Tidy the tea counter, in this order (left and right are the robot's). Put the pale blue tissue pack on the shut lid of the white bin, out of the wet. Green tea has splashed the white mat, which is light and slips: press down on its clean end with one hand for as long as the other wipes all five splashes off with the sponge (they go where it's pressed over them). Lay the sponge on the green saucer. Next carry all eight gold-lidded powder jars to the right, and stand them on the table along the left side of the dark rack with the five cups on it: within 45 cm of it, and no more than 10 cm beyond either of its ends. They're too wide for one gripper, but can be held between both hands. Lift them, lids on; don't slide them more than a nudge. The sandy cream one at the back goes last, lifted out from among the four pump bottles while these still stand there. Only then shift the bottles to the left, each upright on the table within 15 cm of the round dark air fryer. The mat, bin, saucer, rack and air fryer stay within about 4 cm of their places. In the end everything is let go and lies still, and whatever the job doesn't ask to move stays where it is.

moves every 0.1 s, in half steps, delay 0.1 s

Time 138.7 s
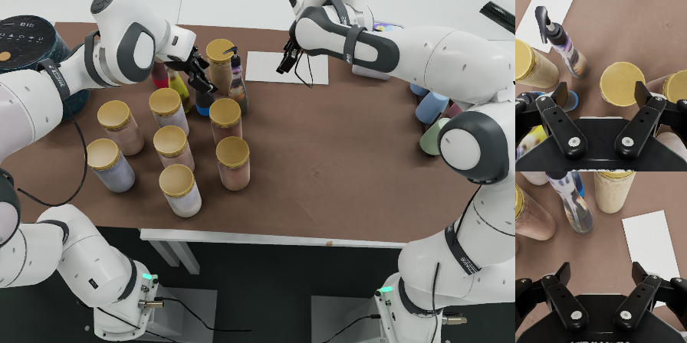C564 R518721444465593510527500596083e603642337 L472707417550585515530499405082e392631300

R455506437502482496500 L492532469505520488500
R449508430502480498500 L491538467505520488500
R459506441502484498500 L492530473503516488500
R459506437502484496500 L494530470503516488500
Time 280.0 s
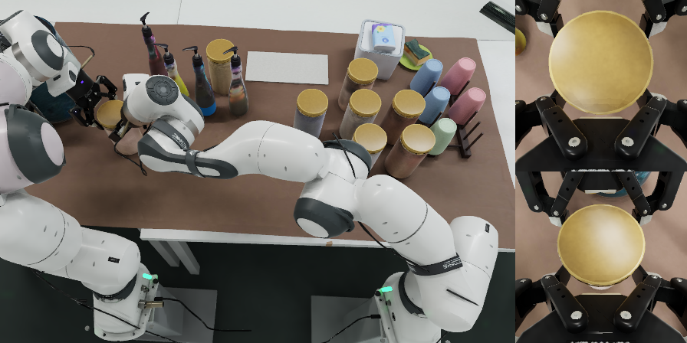C564 R404742405446580527545500589083e542687331 L396742409540590481456501410082e400631316

R502504496 L503498492
R502504496 L503498492
R502504496 L503498492
R502504496 L503498492
R502504496 L503498492
R502504496 L503498492
R502504496 L503498492
R502504496 L503498492
R502504496 L503498492
R502504496 L503498492
R502484498 L504480494
R500464500 L504464496
R506434502 L510434497
R512406503 L514406499
R547392511500498502490 L549392506496498500490
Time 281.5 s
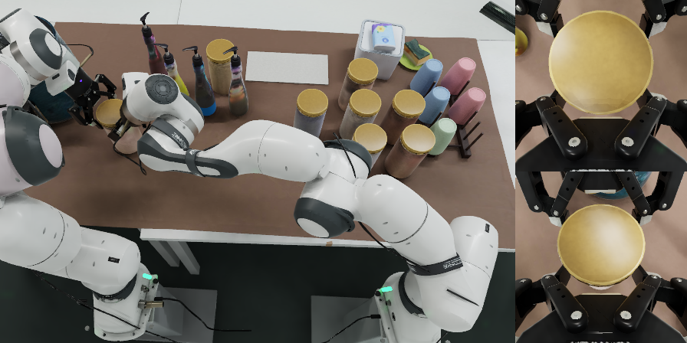C564 R404739405446580527545500589083e543685331 L396739409539590482456501410082e400631315

R580392520500496502490 L583392514
R602412522498494502490 L605412516494496498490
R613432516496494502490 L617432511492496499490
R615444509498494502490 L619446505492496497490
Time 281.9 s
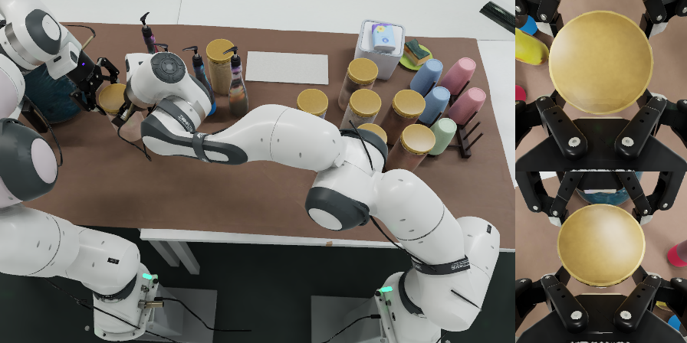C564 R412726409447580527543499590083e548674331 L404726412538591485458502409082e400630310

R588458503498494506490 L592460499492496495490
R586462502500492506490 L592464495491496493490
R590462501503492508490 L594464495491496493490
R598460503503492508490 L604462496493494492490
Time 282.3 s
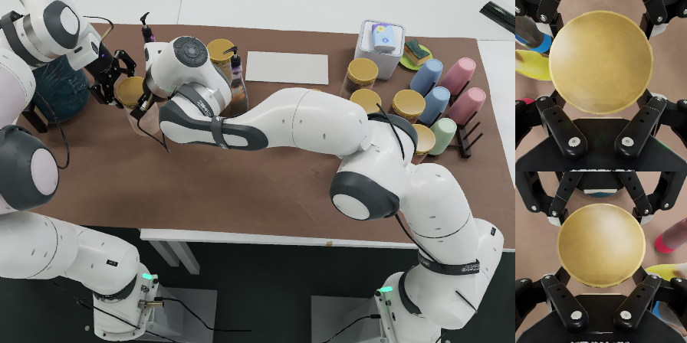C564 R424722410448582524542500591083e558661331 L416721413538591484460501409082e401630308

R585464504503492508490 L590466497493496492490
R590464501503492508490 L596466495495496492490
R596464499505494508490 L600468495495496492490
R604464498505492508490 L610468494495496492490
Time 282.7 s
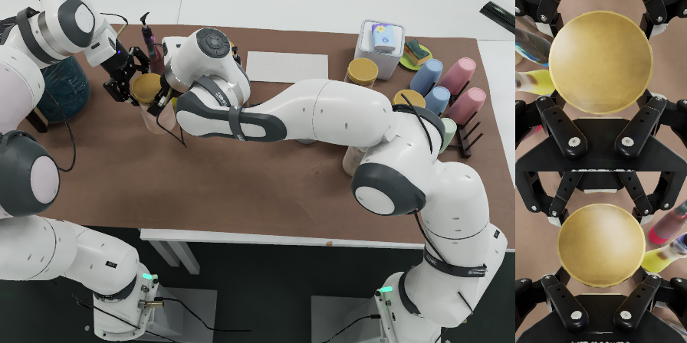C564 R435719410447582522539501592083e566653330 L427718414538591485463500407082e401630307

R588470497505494508490 L594472493495498492490
R592472493505494508490 L597474489495498492490
R596474491505494508490 L601476486498498494490
R606474490505494508490 L611476486498496494490
